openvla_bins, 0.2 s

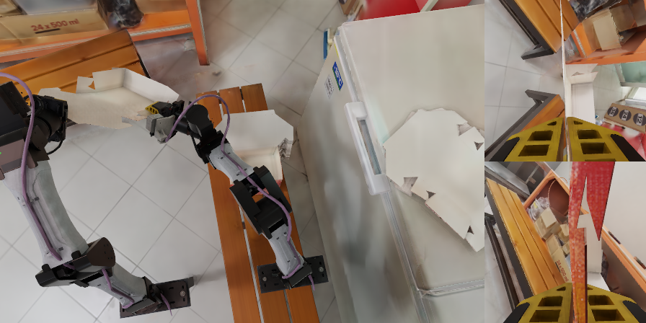R -266 -148 890, -93 -36 12, 25 -82 -51, 2. L -438 -128 745, -15 -46 88, 28 -87 -41, 2. Camera 1222, 0 -29 -96

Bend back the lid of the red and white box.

128 128 128 128 128 128 4 128 128 128 128 128 128 2
